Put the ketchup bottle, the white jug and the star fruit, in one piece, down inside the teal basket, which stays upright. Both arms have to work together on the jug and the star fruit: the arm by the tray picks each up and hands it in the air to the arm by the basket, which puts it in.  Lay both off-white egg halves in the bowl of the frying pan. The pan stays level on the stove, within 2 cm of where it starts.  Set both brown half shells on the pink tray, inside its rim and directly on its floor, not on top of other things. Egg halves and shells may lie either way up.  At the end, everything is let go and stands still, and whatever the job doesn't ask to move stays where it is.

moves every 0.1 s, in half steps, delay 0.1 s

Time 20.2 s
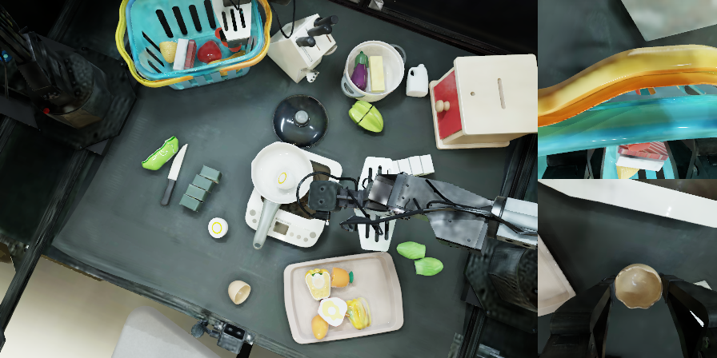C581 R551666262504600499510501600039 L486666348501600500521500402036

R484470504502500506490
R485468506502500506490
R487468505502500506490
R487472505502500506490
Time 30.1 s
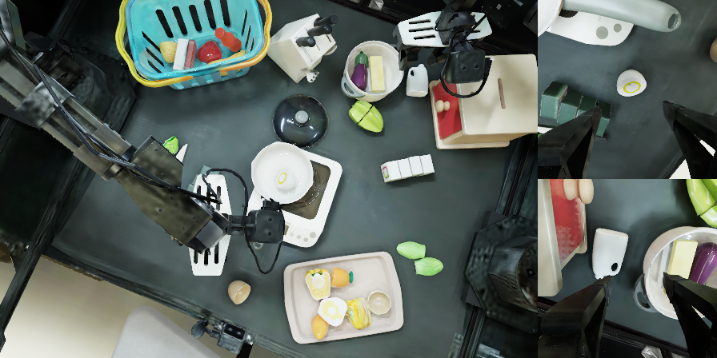C581 R576659330499599485401497485048 L480660252501600499500499400060

R509490524503496503500
R507488519
R505486513
R502484510
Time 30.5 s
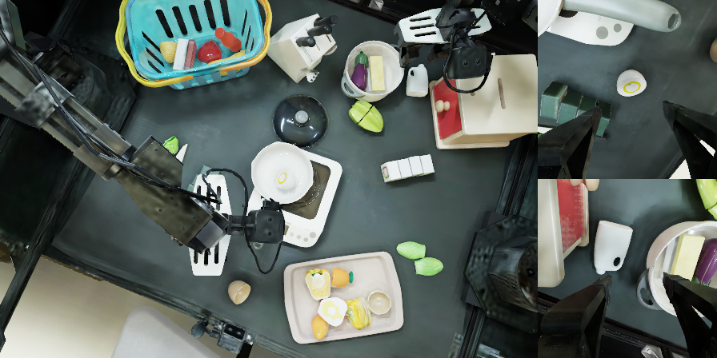C581 R577660332499599485402496483048 L480660252501600499500499400060

R502484510
R502484510
R503484507
R502488506
R501488504
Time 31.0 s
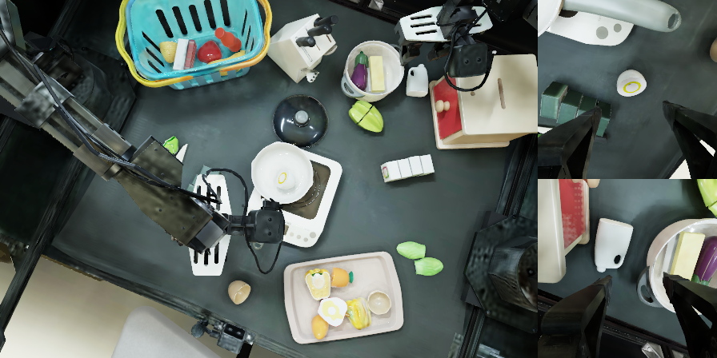C581 R577659333498599485402496483048 L480660252501600499500499400060

R501490504
R499490503
R499492503
R500496500
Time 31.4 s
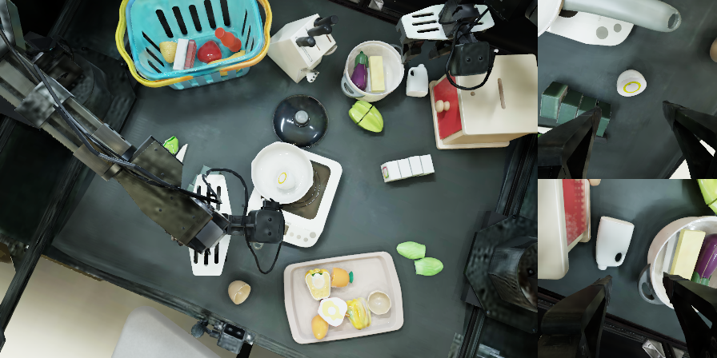C581 R577658333498599486402496483048 L480660252501600499500499400060

hold
hold
hold
hold
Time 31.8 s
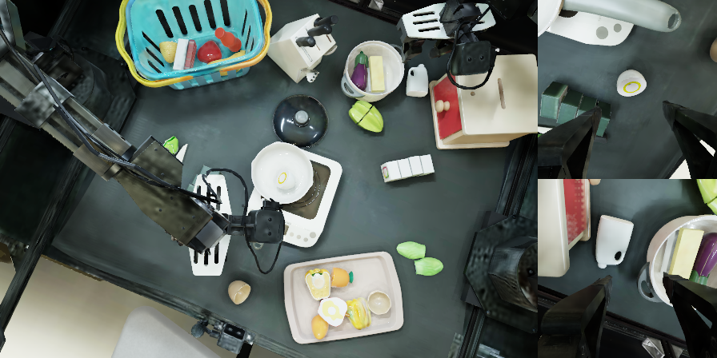C581 R577658333498599486402495483048 L480660252501600499500499400060

R515504501496508501500
R529508504492516501500
R539516502487522501500
R539522502487524501500
R525522499490516502500
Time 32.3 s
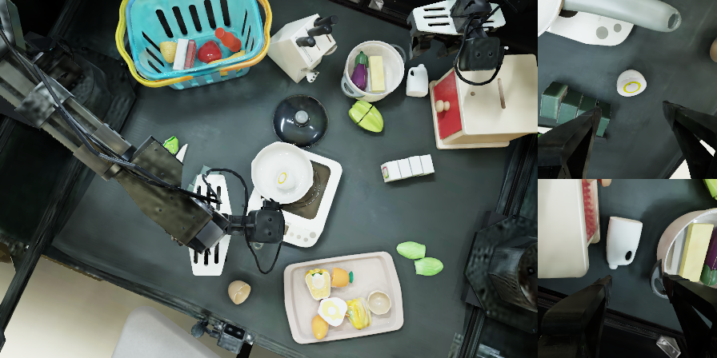C581 R582658334495599484401494491048 L480660252501600499500499400060

R514530497494508500500
R505538492493504498500
R503542490493504498500
R502534489493504498500
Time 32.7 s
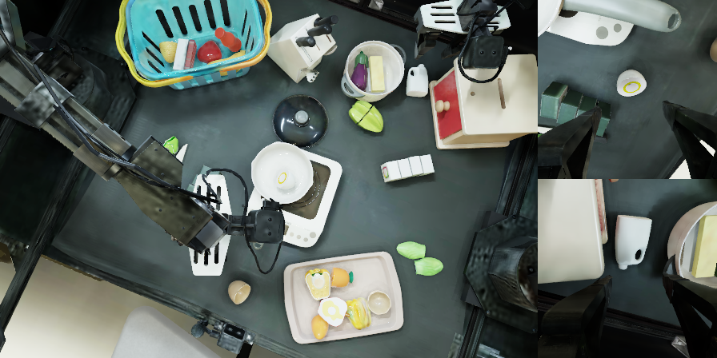C581 R584660335493598483400492496048 L480660252501600499500499400060

R505532490493502498500
R505534490493502498500
R505536490495502498500
R504536488495502498500
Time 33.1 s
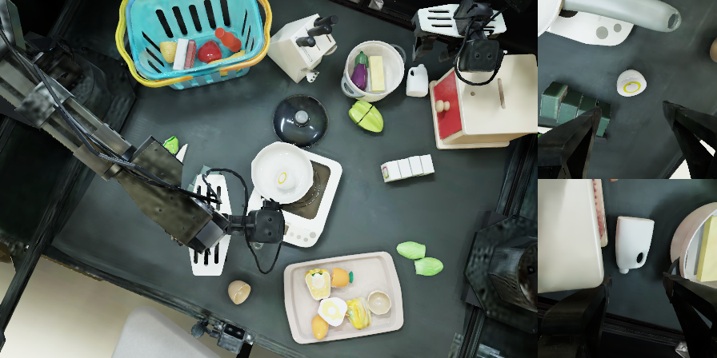C581 R584663335493598482400492497048 L480660252501600499500499400061

R504532488495502498500
R503526490493500498500
R503524490493500498500
R503520490493500498500
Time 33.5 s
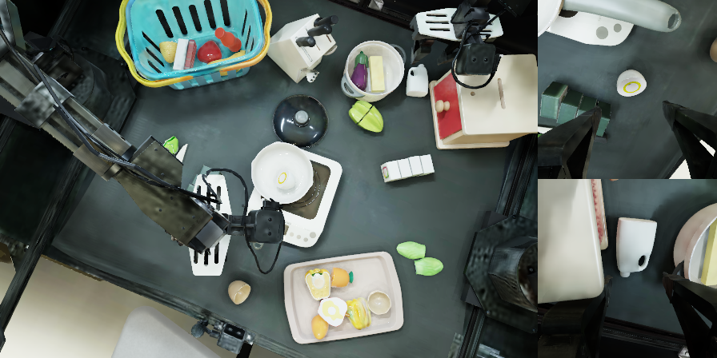C581 R585665335493598482400492498048 L480660252501600499500499400061

R503516492
R503516492
R502516493
R502512495
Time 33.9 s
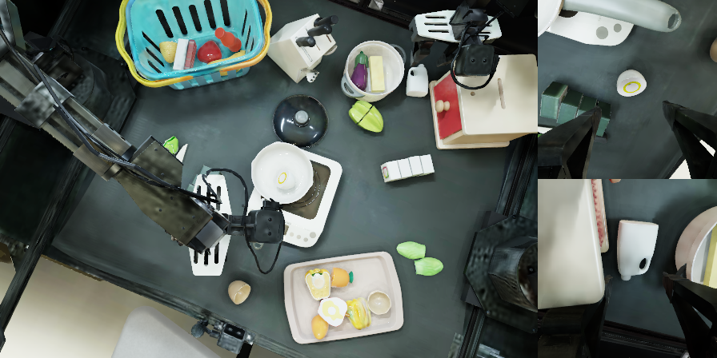C581 R585666335493598481400493498048 L480660252501600499500499400061

R500508496
R499506496
R500504496
hold
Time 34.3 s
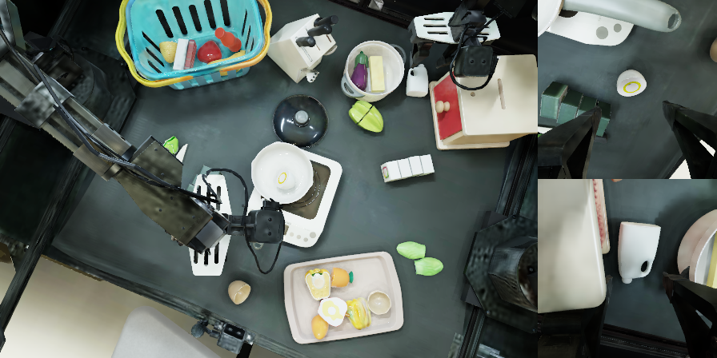C581 R585667334494598480400493497048 L480660252501600499500499400061

hold
R500508496500502500494 L501514497501502502494
R500514496500502500494 L506528493501502502494
R501516497 L507540495
R501518497 L507544495
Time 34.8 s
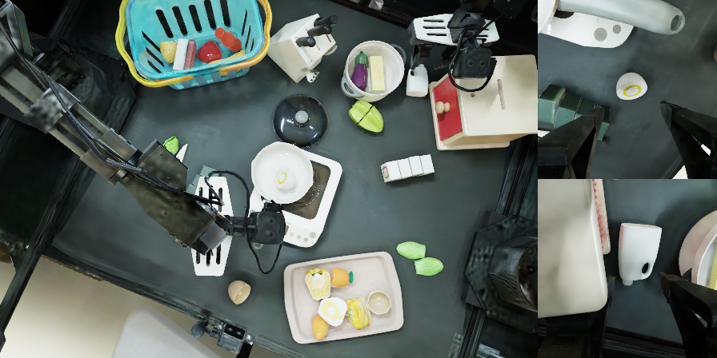C581 R585668334493598480400493498043 L481663251500600500500500400056

R503520497 L504548499
R501518497 L497552503
R502516499 L495550504
R503516501 L496546506
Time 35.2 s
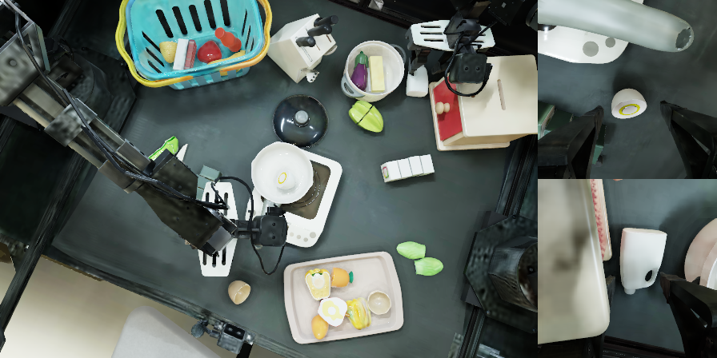C581 R585671333493598480400493499042 L482671250501600499500499400056

R501510502 L496530506
R501506502 L494516507
L496506506
L496504506
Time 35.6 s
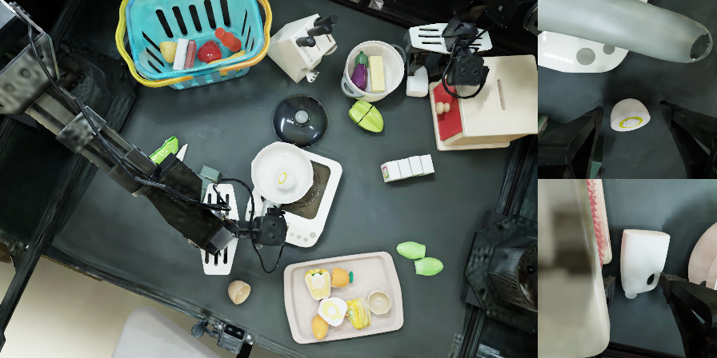C581 R585673333493598480400493499042 L482675250501600499500499400056

L496504506
L496504506
R501500502502498499460 L495504504502500499460
R500500500500498500460 L497502503500500500460
R503498501500500500466 L500500500500500500460
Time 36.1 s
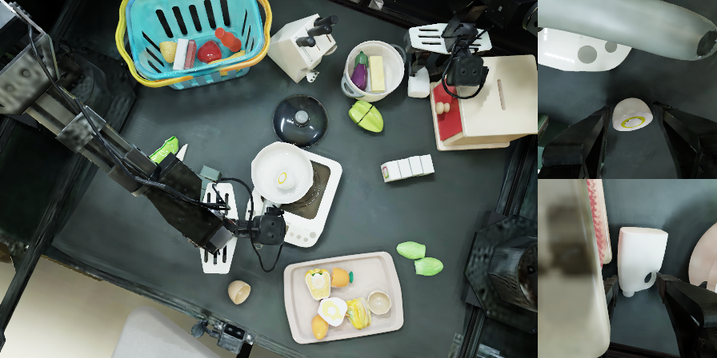C581 R585673333493598480400493499035 L481675251500600500500500400039

R500500500500500500466 L500500500500500500465
R501498502500500500466 L500500500500500500465
L500500500500500500465
R499486503 L500482500
R497472503 L500464500
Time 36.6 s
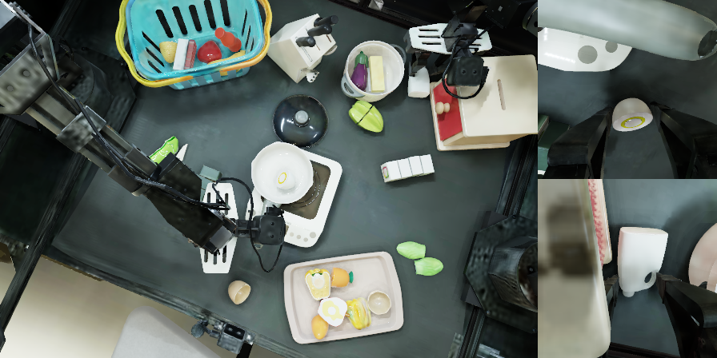C581 R585673333493598480400493498034 L481675251500600500500500400036

R494456507 L500444500
R492446512504500500473 L508426493
R482432513504500500479 L509416490496498495490
R475422514506500500479 L509416490496498495490
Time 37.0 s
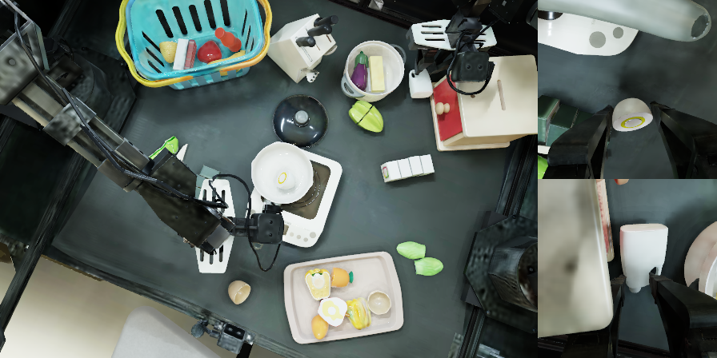C581 R586669333494597477400494498021 L480669252498600502499502400036

R472422511507500502479 L509422490496500495490
R469430508505500502490 L510432492496500495490
R477450507 L508452493496500495490
R483466506 L508468493496500495490
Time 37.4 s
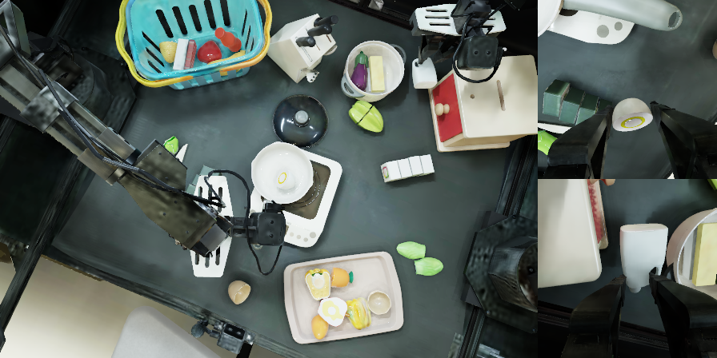C581 R583660334495597478400494499021 L480659252498600502499502400036

R485476506505500502490 L508478493
R487478505505500502490 L509480490496498495490
R487478505505500502490 L510480492496498495490
R487480505505500502490 L510480492496500495490
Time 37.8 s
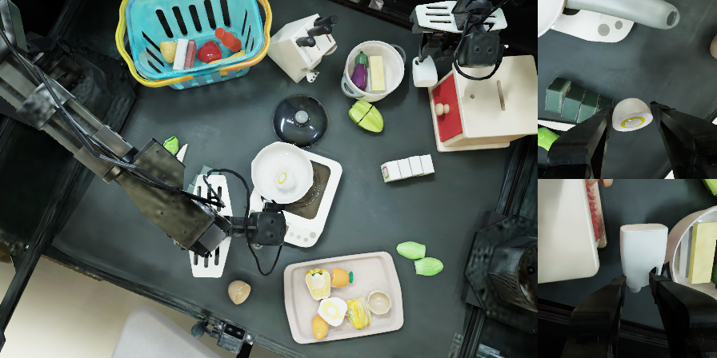C581 R583659334495597477400494499021 L480658252499600501499501400036

R489484504 L506486493
R493490503 L503492497
R496496501 L501496497
hold
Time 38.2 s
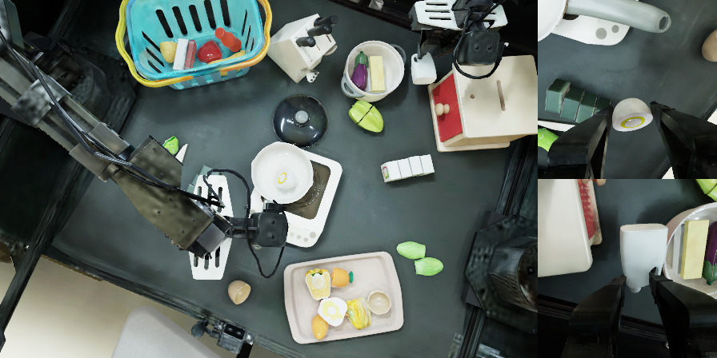C581 R581657334494598479400493499021 L481656251500600500500500400036

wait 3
R493496492504512499490 L514490514500506500490
R486494480503526497490 L527482531500514500490
R481496467502534495490 L541476546500522500490
R478500459502538493490 L549476556500524500490
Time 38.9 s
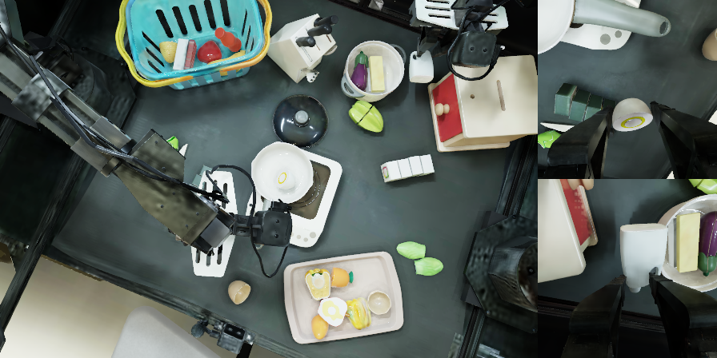C581 R580655333493598483401494510021 L484654254500600500493500400036

R477500457502540495490 L554482559500526500490
R479502457500540496490 L554486559500526500490
R481504456500542496490 L554496559500526500490
R483506455499542496490 L552506559501528502490
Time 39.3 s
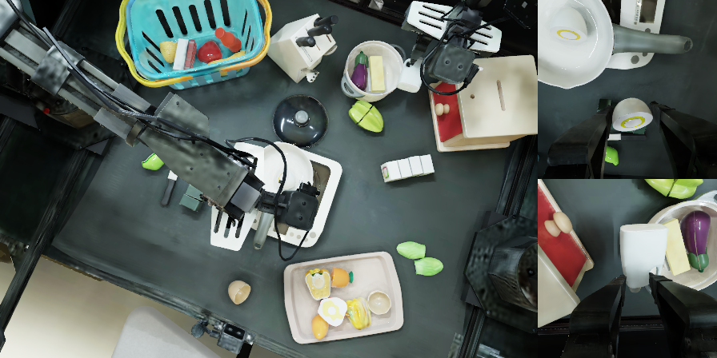C581 R575653327491599488407496536021 L493649264502600499477500403036

R485508454499542498490 L552520559501528504490
R484508453499542498490 L552530557501526504490
R488510451499542498490 L548540554501526504490
R488512451498540501490 L547548551501524502490
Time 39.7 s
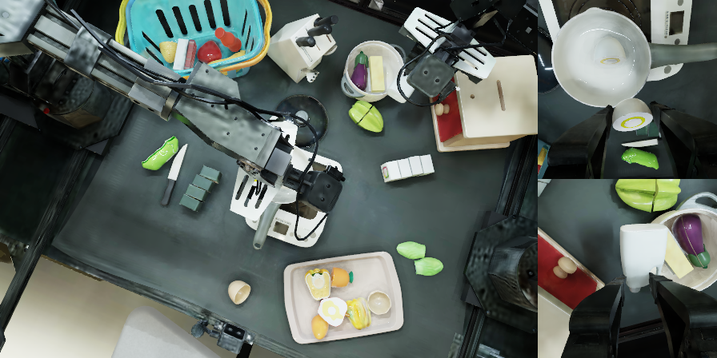C581 R572652321489599493421496561021 L502651274502600499460500408036

R490514452498540501490 L530560534501516502490
R490514452496542501490 L516570520501508502490
R490514450496542501490 L504568505
R490516450496542501490 L495566504502502506490
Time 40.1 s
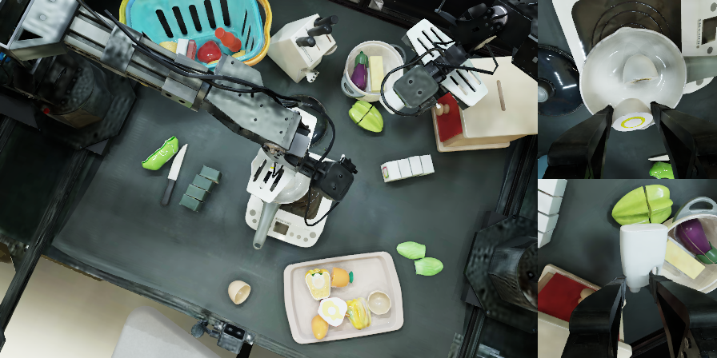C581 R570651314487599497440494580021 L509658279503600499452501412036

R492516450494542502490 L491548504502502506490
R492516450495540504490 L489532504502502506490
R492514450495542504490 L491522504502502506514
R490516450493542505490 L490522502502502506510
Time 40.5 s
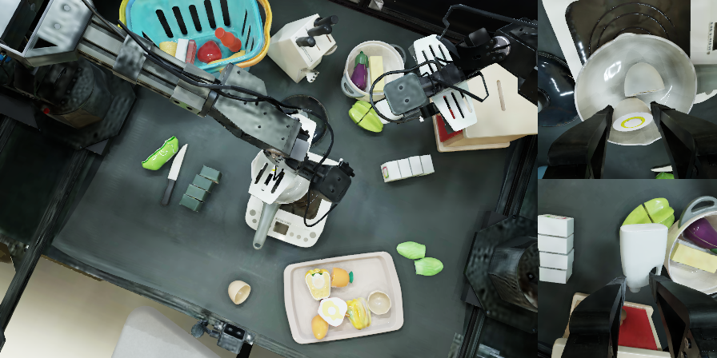C581 R568651306483599501465493593021 L509663279503600499452501412036

R490516450491540505490 L490520502502502506507
R492516452491540505490 L491518504
R496518467494526502490 L493514503
R495518470494522502490 L494510502
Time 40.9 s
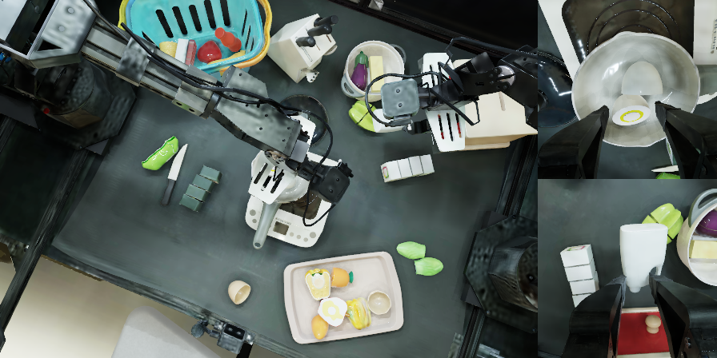C581 R566650299479598504490494599021 L508664280502600500452501412045

R497518469493524503490 L496506500
R497518469493524503490
R500518477494516500490
R500518478494512500490
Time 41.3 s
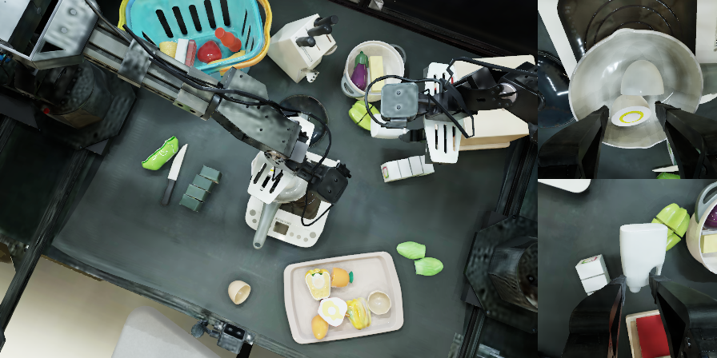C581 R565650295477597505504496600021 L508665280501600500451501413045

R500520478494514500490
R498520477492516501490
R499520475492516501490
R500518478494514500490
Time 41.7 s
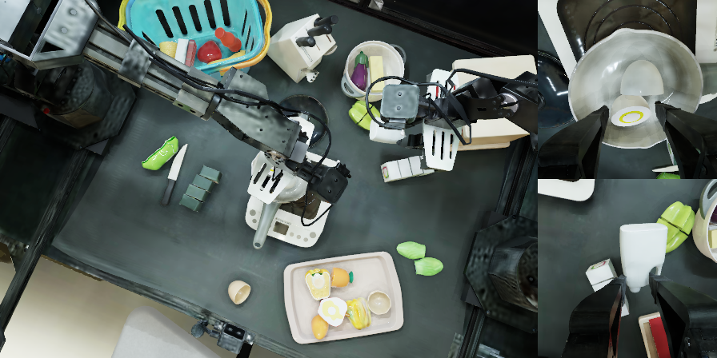C581 R564650293475597506514498599021 L508665280501600500451501413045

R501518485496508500490
R502520489
R505520492
R506520493
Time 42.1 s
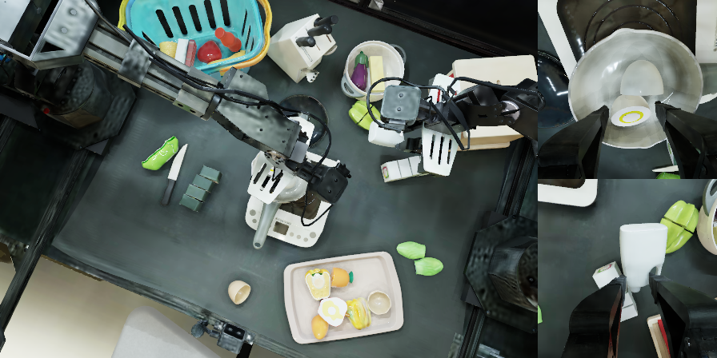C581 R564650291474596506519499598021 L508665280501600500451501413045

R504518494
R504518494
R504516494
R503512497
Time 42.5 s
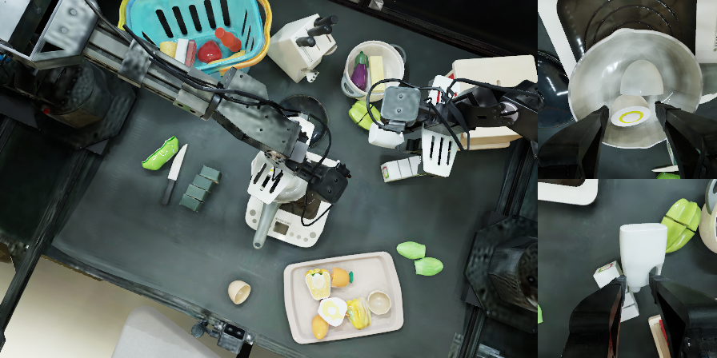C581 R564651291475597506519499598021 L508665280501600500451501413045

R501508497
R502506499
hold
hold
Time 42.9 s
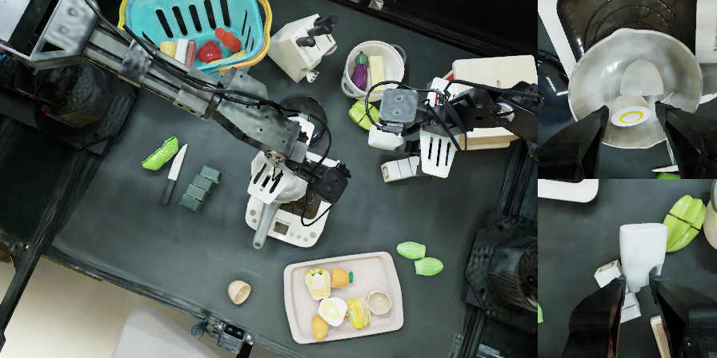C581 R565653291475597505519500598021 L508665280501600500451501413045

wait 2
L500478500
L500454500
L502426499496498489500
L506406498490498478500
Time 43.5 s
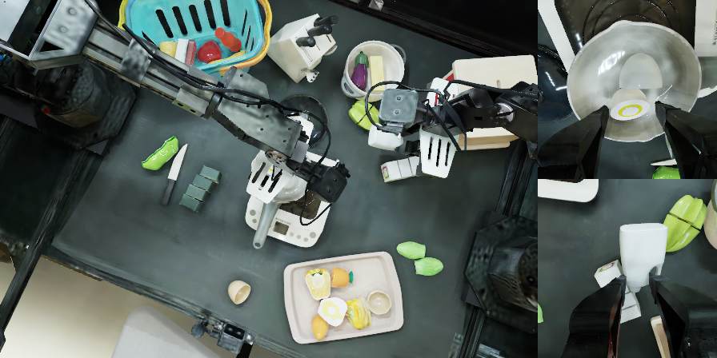C581 R565653290475597505519500598021 L507663280499600501451500413045

L502408499485496465500
L494422500483496460500
R483492496508502505490 L494434500481496456517
R469482492517504511490 L493444503481494456517
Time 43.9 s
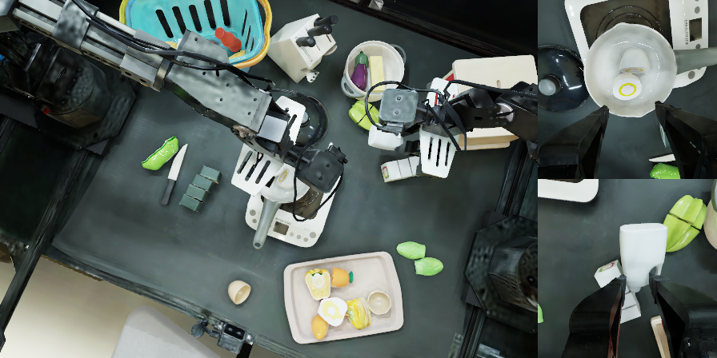C581 R564653290475597505519500598021 L506649280518598493452502412048

R455470489524504519490 L493448503481492456509
R450464487527504522490 L493448503481494456500
R448462488527506526490 L493448503481494456500
R448464486525506527490 L493448503480494454500
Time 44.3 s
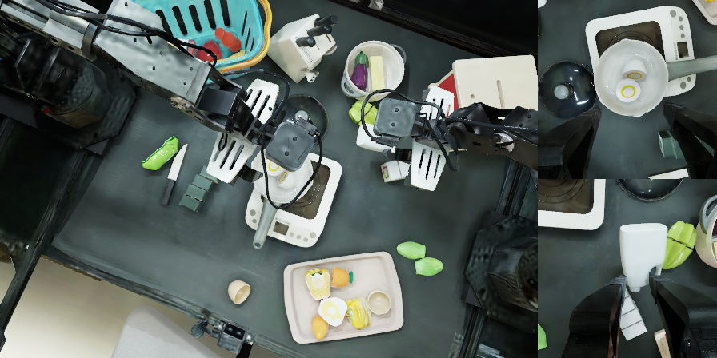C581 R557649288466592518523489597021 L505641281543589483456504410060

R446462488522506530490 L493450503481494456500
R448464488520506531490 L492450501479496457500
R448462488518504532490 L491452499479498457500
R448462486519502533490 L492452501479498457500
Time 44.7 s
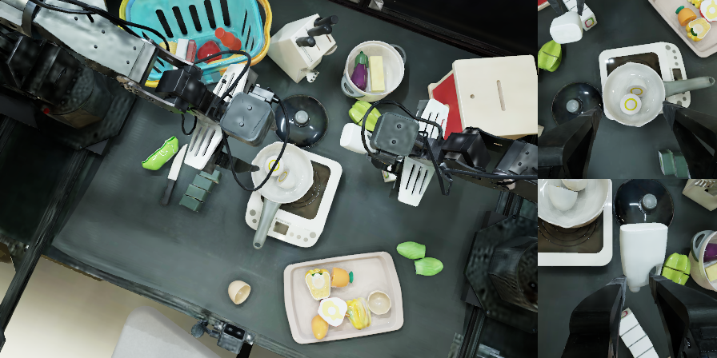C581 R548643286451582531530483594020 L503632282565571475460505408060

R448462488515500535490 L492452501479498457500
R448462486513498536490 L492452501478496459500
R450462487510500537490 L490454502478496459500
R449464485508500538490 L490454502478498459500
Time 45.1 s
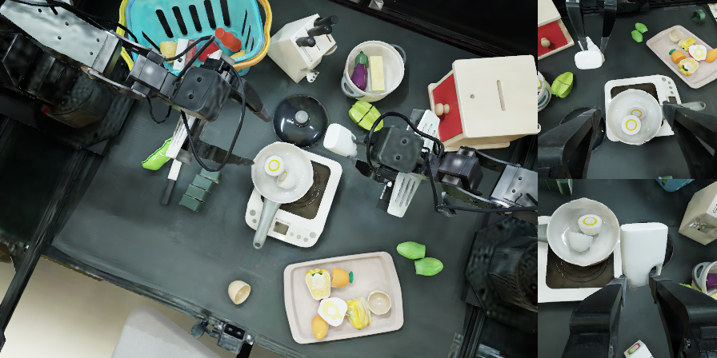C581 R539638283436567538535482592020 L502624282582549469463504407060

R449462485508498538490 L490454502480500458500
R449464485508498538490 L490454502478500459500
R450468487505496536490 L490458502479500461500
R450468487503496537490 L492462501480502465500
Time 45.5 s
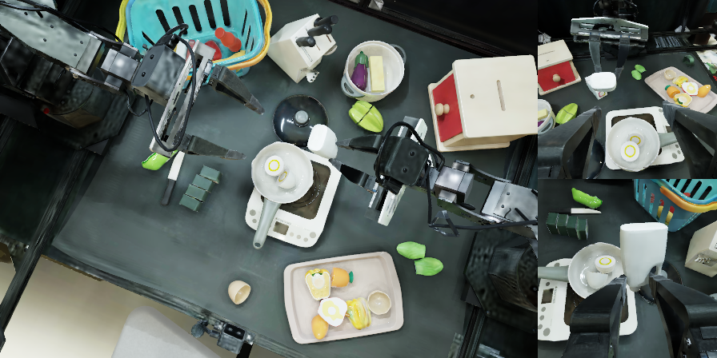C581 R531632281423549540538486591020 L499615282591522464463501407060

R449468483505494536490 L496478501488500479500
R451468482505494535490 L499494503495500491500
R467480487502496523490 L501502502
R473482491501496521490 L503504501
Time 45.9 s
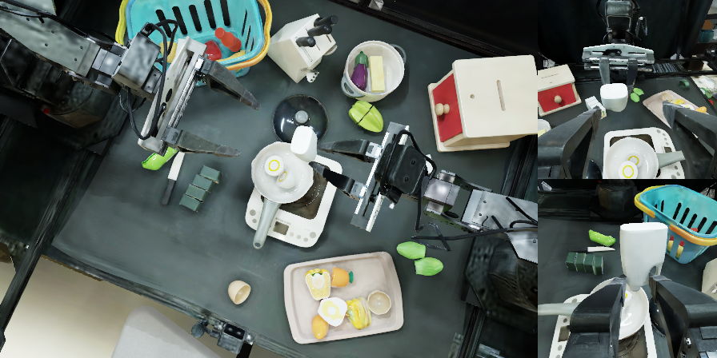C581 R523627278413531538538492592020 L498611282592508463463499407060

R473482491501496521490 L503504501
R473480491503496520490 L503504503
R477482491502498516490 L503506501
R480484493501498515490 L503506501
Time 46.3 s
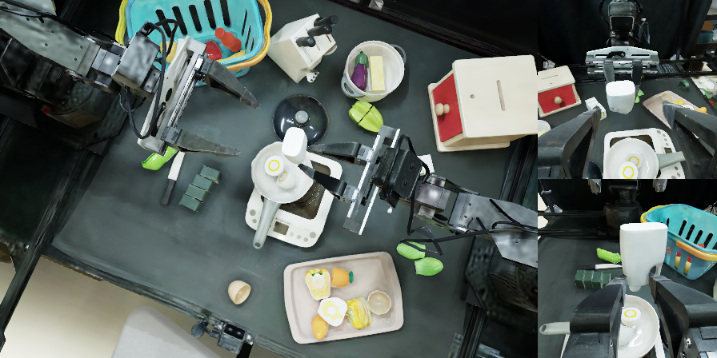C581 R519625277410521537537495593020 L498611282592508463463499407060

R481482494501498515490 L502506499
R481482494501498515490
R481480494501498515490
R478478493501498515490
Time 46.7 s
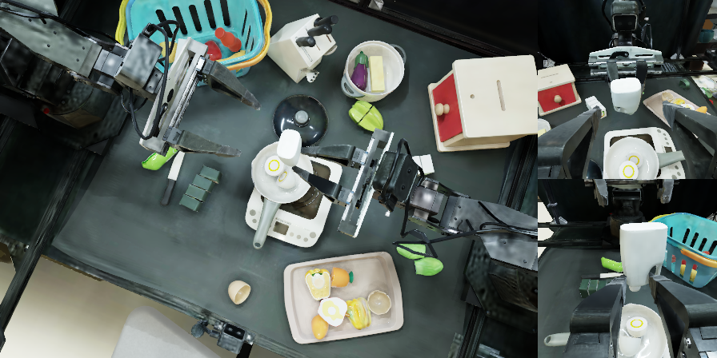C581 R516624276408515537537497593020 L499612282592508463463499407060

R484480497502498510490
R489482498500500506490
R492484501
R491486499
